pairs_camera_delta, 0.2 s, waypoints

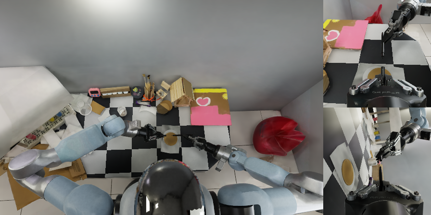R 119 151 1123, -88 -39 25, 0 -54 -84, 8. L 6 153 1128, 74 23 63, 3 92 -38, 9. Camera 1197, 1 -38 -92

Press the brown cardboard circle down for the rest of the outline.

R: position x=+0 y=-3 z=-1 rotation rx=+0.2 ry=-0.1 rz=+0.3 grip=-8 | L: position x=+0 y=-2 z=+1 rotation rx=+0.2 ry=-0.1 rz=-0.1 grip=-9
